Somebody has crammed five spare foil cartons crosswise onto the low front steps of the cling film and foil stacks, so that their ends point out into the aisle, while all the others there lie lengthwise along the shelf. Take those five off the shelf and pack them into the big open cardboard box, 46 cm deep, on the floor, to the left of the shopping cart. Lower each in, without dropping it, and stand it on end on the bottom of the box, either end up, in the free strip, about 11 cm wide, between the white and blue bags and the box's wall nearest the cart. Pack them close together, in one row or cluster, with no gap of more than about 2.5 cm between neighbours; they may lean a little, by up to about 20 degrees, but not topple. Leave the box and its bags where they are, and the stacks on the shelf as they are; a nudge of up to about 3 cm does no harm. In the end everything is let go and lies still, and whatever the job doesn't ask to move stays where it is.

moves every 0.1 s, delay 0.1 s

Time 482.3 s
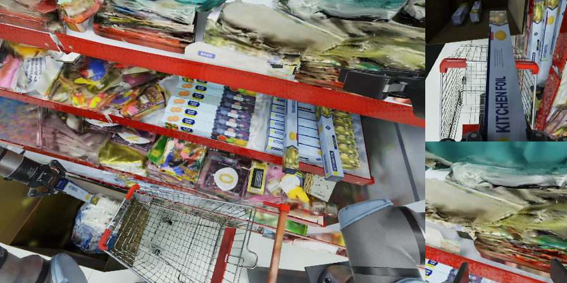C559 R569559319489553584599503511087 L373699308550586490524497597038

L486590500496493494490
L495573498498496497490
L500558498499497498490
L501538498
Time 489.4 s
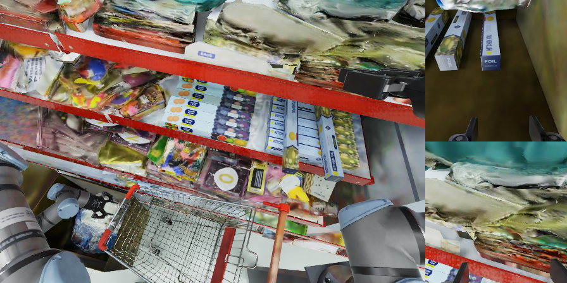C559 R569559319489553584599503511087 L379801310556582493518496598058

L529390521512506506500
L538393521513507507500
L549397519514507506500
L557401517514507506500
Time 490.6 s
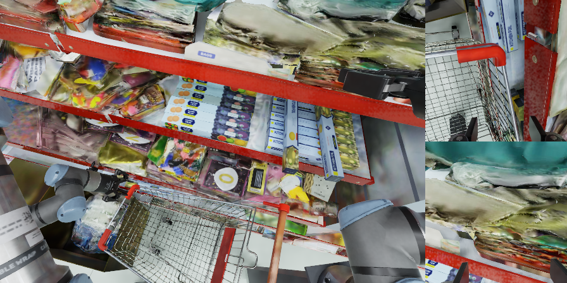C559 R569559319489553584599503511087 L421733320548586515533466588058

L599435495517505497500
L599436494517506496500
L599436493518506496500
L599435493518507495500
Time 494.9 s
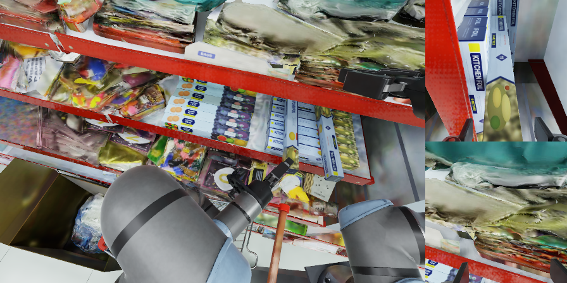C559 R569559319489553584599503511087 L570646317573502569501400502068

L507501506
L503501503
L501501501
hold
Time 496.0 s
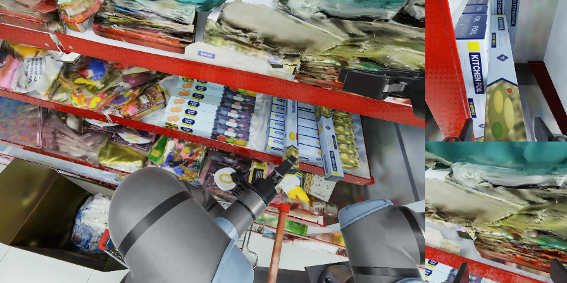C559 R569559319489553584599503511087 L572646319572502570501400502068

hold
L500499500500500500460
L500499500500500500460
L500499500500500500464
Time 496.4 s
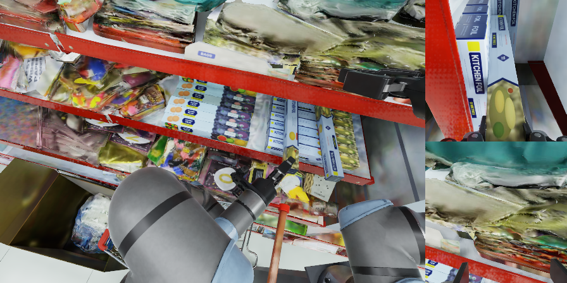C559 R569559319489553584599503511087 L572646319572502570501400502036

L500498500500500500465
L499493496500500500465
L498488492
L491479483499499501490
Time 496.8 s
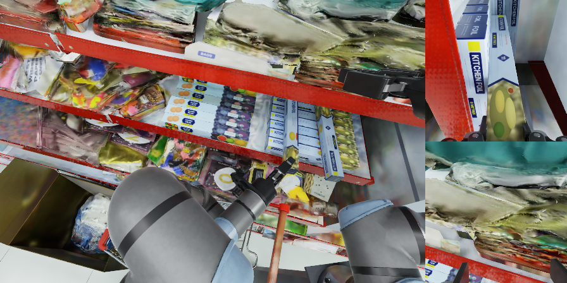C559 R569559319489553584599503511087 L572646318572502570501400502035

L484473475499498502490
L462468469497495507490
L443465464496493511490
L422466463494490516490
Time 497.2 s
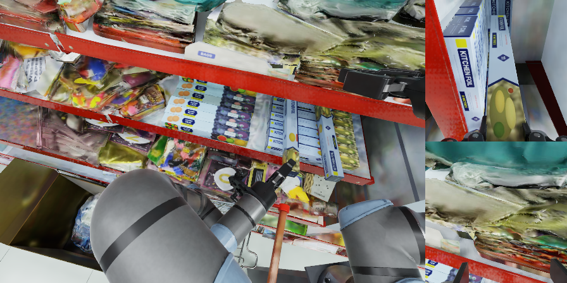C559 R569559319489553584599503511087 L568640313570504571503400503035

L407467463493488519490
L397469462491486521490
L391471462491485522490
L388473462490485523490
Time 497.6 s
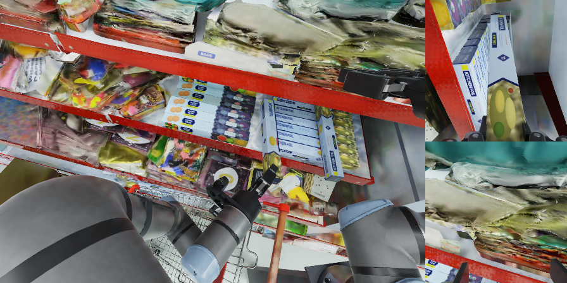C559 R569559319489553584599503511087 L548632304562519576517402510035

L387474461490485523490
L385479463489485523490
L383483465488484523490
L381495471485484522490
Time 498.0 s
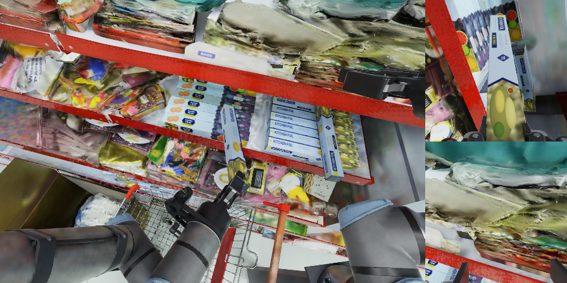C559 R569559319489553584599503511087 L521625295547536581534408521035

L380505476482485521490
L382521484477485519490
L384534490473486516490
L389547497469486513490
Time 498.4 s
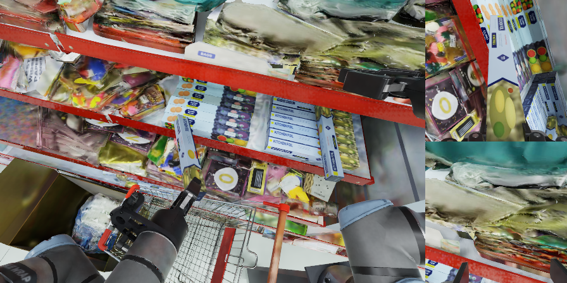C559 R569559319489553584599503511087 L493625290528554579545420539035

L393556502466487510490
L396561506465487506490
L398564508464488503490
L399563508465489499490
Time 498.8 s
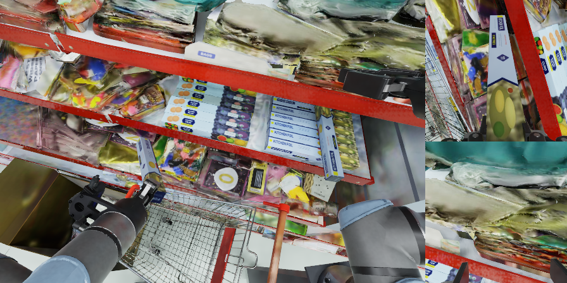C559 R569559319489553584599503511087 L466638290513576563547439564035

L399562507465489497490
L398561504467490493490
L398559501468491491490
L397557499471492487490
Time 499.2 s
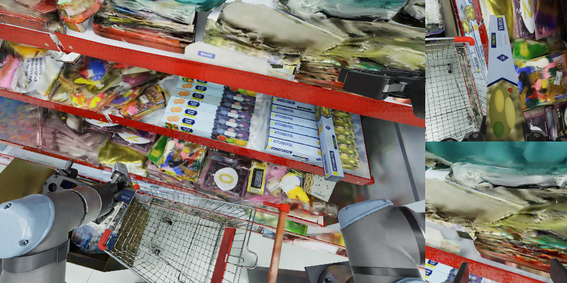C559 R569559319489553584599503511087 L441653292509591539540460583035

L397556496472492485490
L397556493475493483490
L398557492476493481490
L399559490479494480490
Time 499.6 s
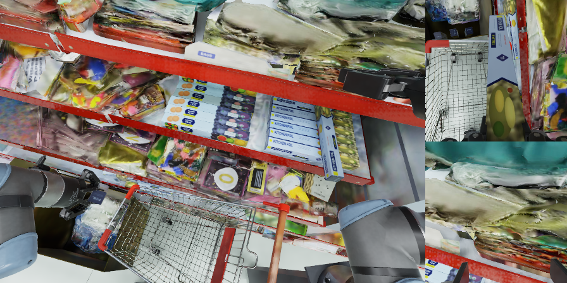C559 R569559319489553584599503511087 L416667292518597517531478593035

L400561488480494479490
L401563485482494478490
L402565482484494478490
L406570479486495478490
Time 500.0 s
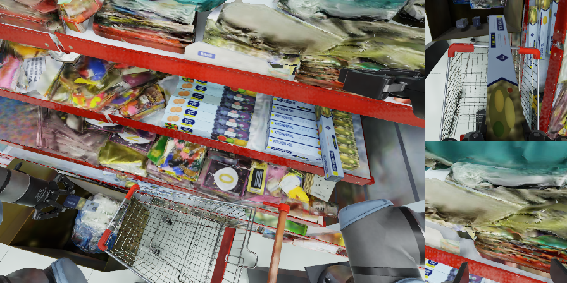C559 R569559319489553584599503511087 L392682289533594501523490597035

L410575477487495479490
L426585478490496482490
L441594480492496484490
L462594483495497489490
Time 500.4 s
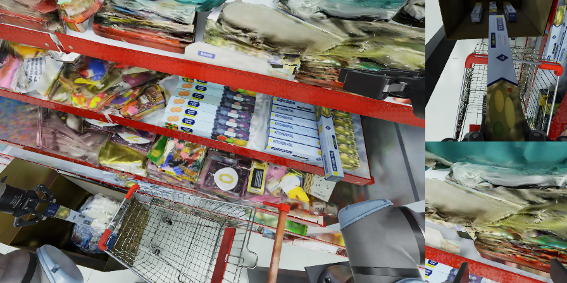C559 R569559319489553584599503511087 L373696285548588494519497598035

L479591487496498492490
L491575490498499496490
L498560493
L501540495
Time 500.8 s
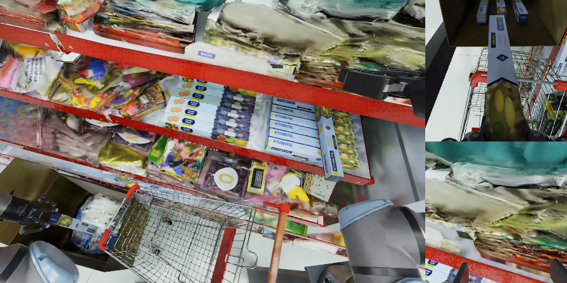C559 R569559319489553584599503511087 L364720281556583491516500599035

L501525497
L501514499
L500507499
L500504500
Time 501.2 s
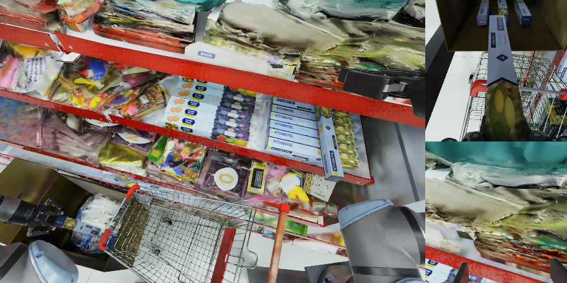C559 R569559319489553584599503511087 L364727280556582491516500599035

L499502500
hold
hold
hold
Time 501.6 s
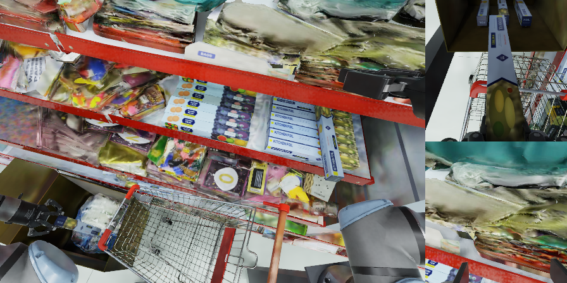C559 R569559319489553584599503511087 L364728280556582491516500599035

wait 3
L502507499
L503515497
L505533494
L506548492
L509568489501500500490
L511583487
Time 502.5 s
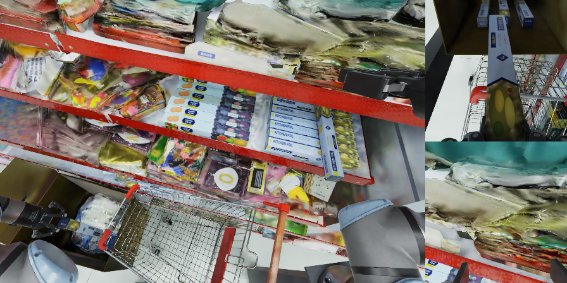C559 R569559319489553584599503511087 L365735279556582491516500599035

L513594487
L515601487
L515605490
L515607492501500500490
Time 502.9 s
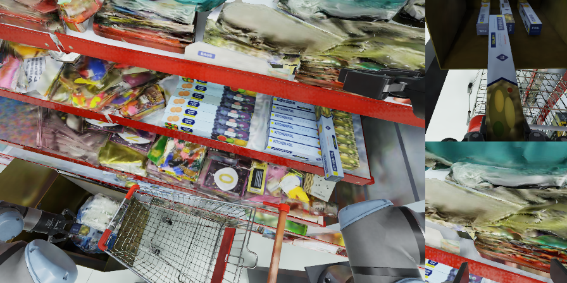C559 R569559319489553584599503511087 L367756276556582491516499599035

L514608494
L512608496
L510608498
L507608498
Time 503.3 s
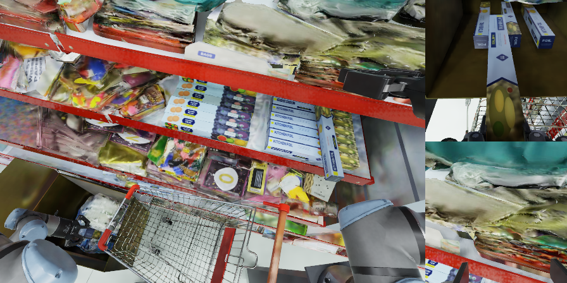C559 R569559319489553584599503511087 L370779275556582492516499599035

L506609499
L505609499
L505609499
L504608499
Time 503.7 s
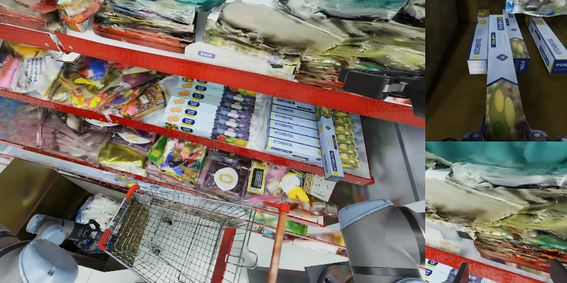C559 R569559319489553584599503511087 L371808275556582492516499599035

L504601500
L504594500
L503577500
L503562500
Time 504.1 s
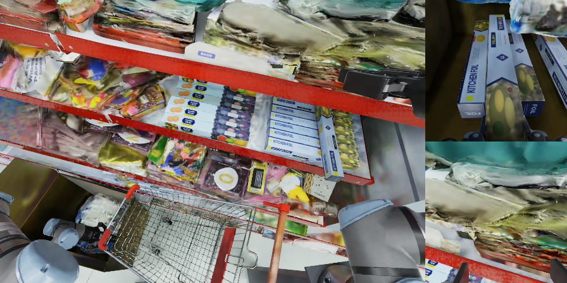C559 R569559319489553584599503511087 L372831275556582492516499599035

L503546500
L502535500
L502523500
L502514500
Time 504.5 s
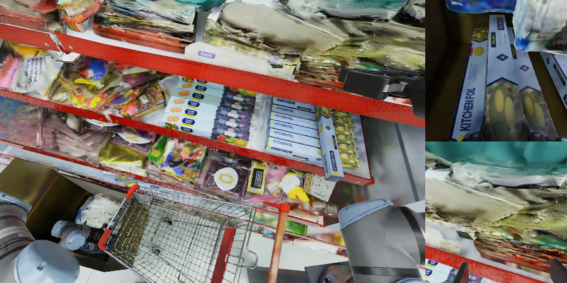C559 R569559319489553584599503511087 L372846275556582492516499599035

L502507500
L502503500
hold
hold
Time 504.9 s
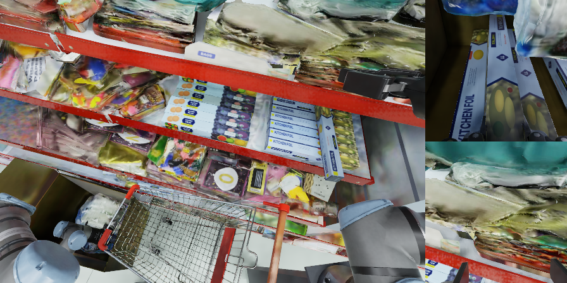C559 R569559319489553584599503511087 L372849274556582492516499599035

hold
hold
L500499500500500500523
L500499500500500500523
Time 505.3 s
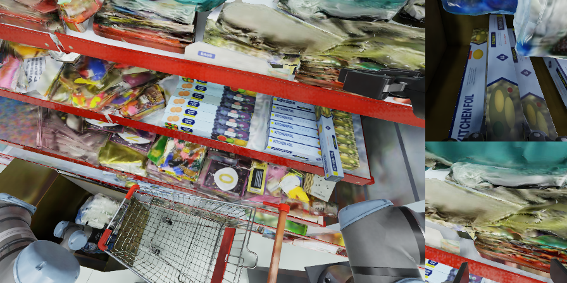C559 R569559319489553584599503511087 L373849274556582492516499599035

L498499500500500500523
L498499501500500501523
L495492501500500501522
L494486502500500501506
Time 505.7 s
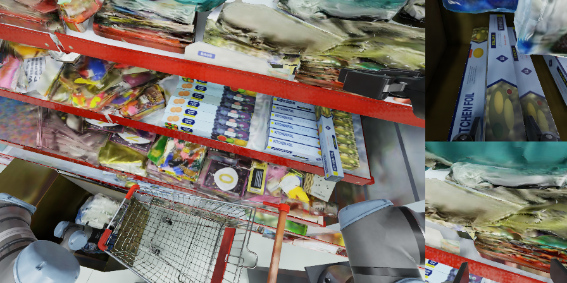C559 R569559319489553584599503511087 L373848274556582492516499599055

L492475502
L490466503
L486449504
L482436505
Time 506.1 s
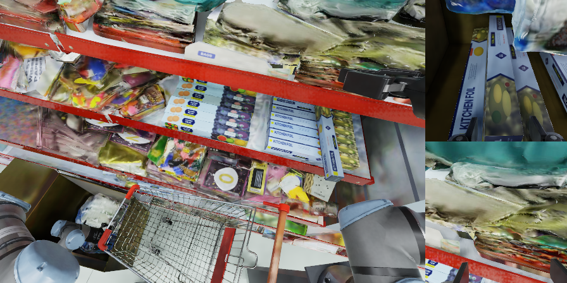C559 R569559319489553584599503511087 L371843275556583492516499599058

L480418507501501500500
L478404509
L483394512502502502500
L488388514502503503500
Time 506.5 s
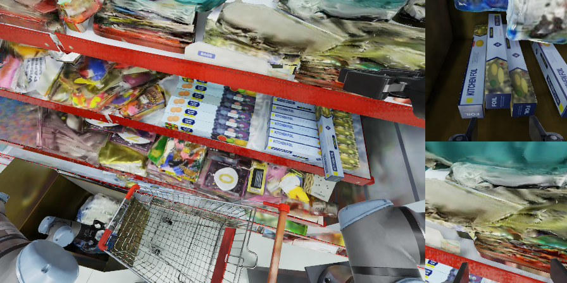C559 R569559319489553584599503511087 L366825277556583492517498599058

L501386517504504504500
L512386520505505505500
L527389522506506506500
L538392525507508507500
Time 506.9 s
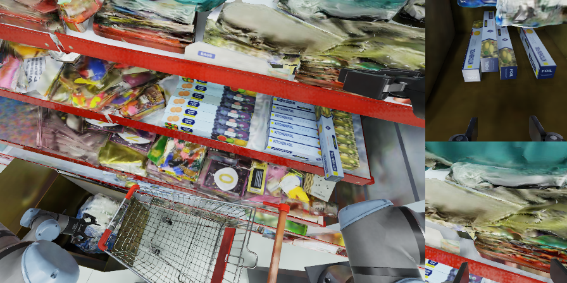C559 R569559319489553584599503511087 L365798281553585493520496598058

L550398526508508507500
L559402526508509507500
L568407525509509506500
L575411524509508506500
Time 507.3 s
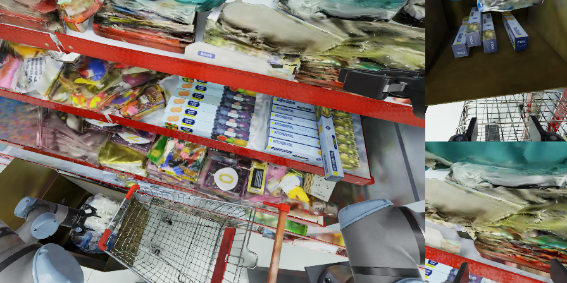C559 R569559319489553584599503511087 L376772287547588495526492596058

L581416522509508505500
L586420521509507504500
L590424518510507503500
L593428517510507503500
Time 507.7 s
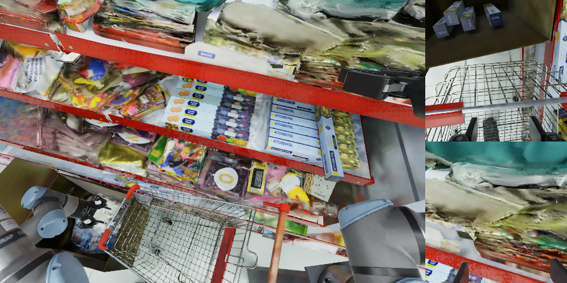C559 R569559319489553584599503511087 L395752293543590498533486593058

L597432515511507502500
L599435513512506501500
L602437511513506500500
L604439509513506499500
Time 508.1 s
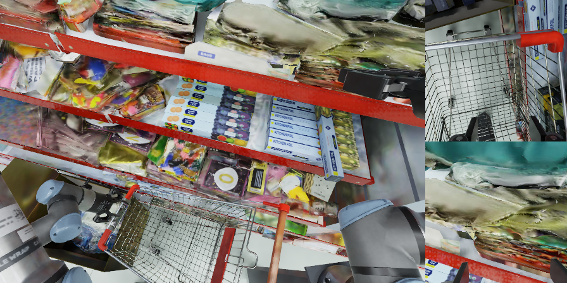C559 R569559319489553584599503511087 L417735297541591504539478590058

L605441507514506498500
L606443506515506497500
L606444504515507496500
L607444503516507495500
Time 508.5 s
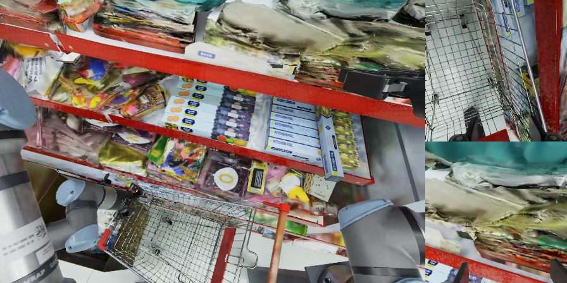C559 R569559319489553584599503511087 L439722300542590512542469585058

L607443502517507494500
L607443502517507493500
L607443502518507493500
L607442502518506492500
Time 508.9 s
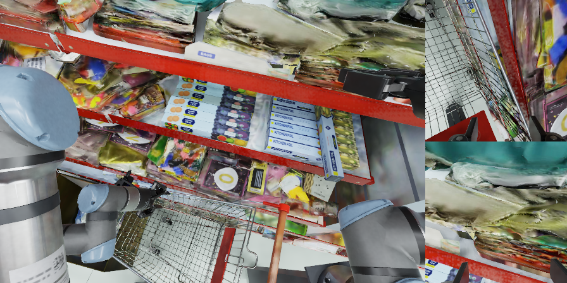C559 R569559319489553584599503511087 L465709301546586521546457578058

L607442502518506491500
L607441501519505491500
L608441500519505490500
L608441500520505489500
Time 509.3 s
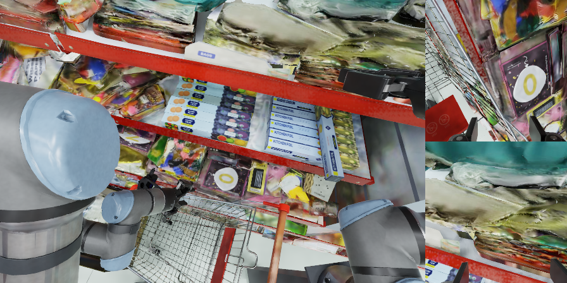C559 R569559319489553584599503511087 L490695302552579531546443568058

L608441499520504489500
L608441499520504488500
L607440498520503487500
L607440497520502487500
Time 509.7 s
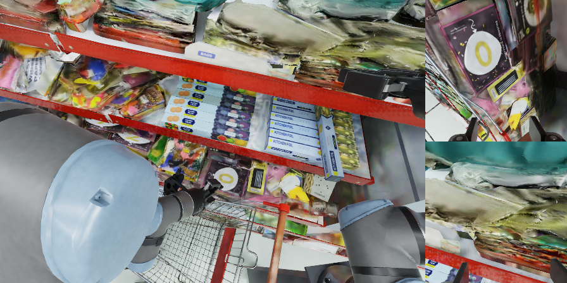C559 R569559319489553584599503511087 L519679302561567543543427553058

L607439497521502486500
L607439496521501486500
L607439495520501485500
L606440494520500485500
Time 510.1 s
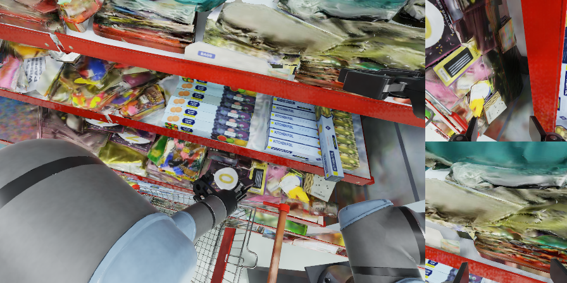C559 R569559319489553584599503511087 L544665302568551552535415539059

L604441493519500485500
L603441493519500485500
L594446493518499486500
L585452493516499487500
